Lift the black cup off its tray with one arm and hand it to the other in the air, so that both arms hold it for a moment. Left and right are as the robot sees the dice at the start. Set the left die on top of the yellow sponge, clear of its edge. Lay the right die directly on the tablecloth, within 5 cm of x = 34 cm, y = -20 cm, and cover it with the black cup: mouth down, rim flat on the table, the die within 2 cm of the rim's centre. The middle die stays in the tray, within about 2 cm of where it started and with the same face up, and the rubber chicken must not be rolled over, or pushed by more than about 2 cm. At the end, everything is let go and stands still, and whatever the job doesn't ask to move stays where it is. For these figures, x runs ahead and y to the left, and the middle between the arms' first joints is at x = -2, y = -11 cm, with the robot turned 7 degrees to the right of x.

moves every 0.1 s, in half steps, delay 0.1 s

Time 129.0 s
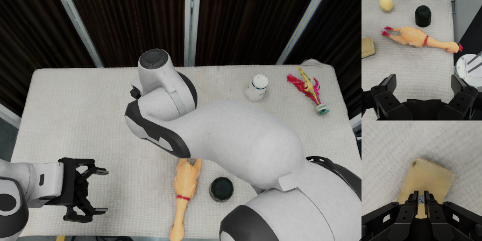C566 R485717347500600497563502578010e540599258 L454678280562579505509500400085e436567177

R498500508
R500500504
hold
hold
hold
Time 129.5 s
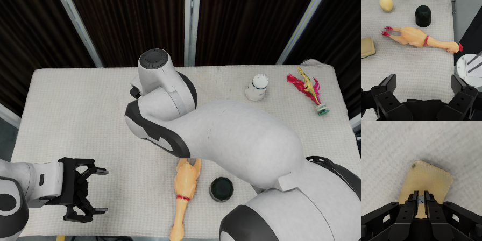C566 R484716348500600498563501578010e540599258 L454678280562579506509500400085e436567177

hold
hold
hold
R501502498500500500530
R501502498500500500530
R501502498500500500530
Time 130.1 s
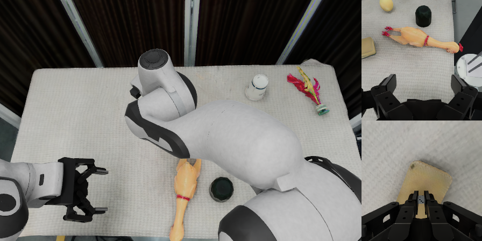C566 R485717348500600499563501578021e540599258 L454678280561579506509500400085e436567176

R501500498500500500519
R501500498500500500507
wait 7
R502496496
R502492496
R503476495
R504462493
R508434486
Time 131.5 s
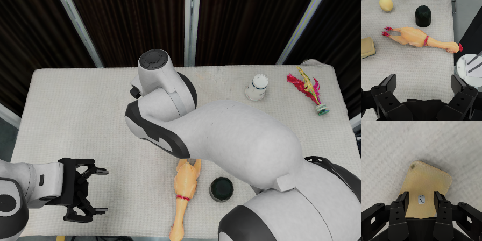C566 R484716349500600499563500578040e540598257 L454678280562579506509500400085e436567176

R510410478
R515390465
R519378453
R520386447
R521398445492500502500
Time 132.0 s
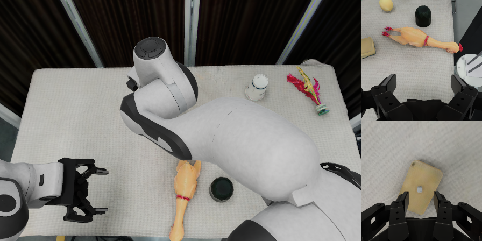C566 R485699348502600502562497578040e541591253 L454678280562579506509500400085e436567176

R520426452492502502500
R516448459491500504500
R510472465493500505500
R506486469493500505500
R504492472493500505500
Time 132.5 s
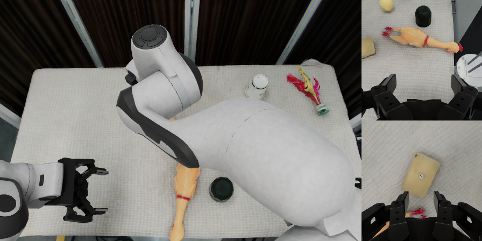C566 R488690344503600502563497578040e543584247 L454678280562579506509500400085e436567176

R502492476493500505500
R500490479493500505500
R500488479494500506500
R500488479494500506500
R500488479494500506500
R500488479494500506500
R500488479494500506500
R502488483494500506500
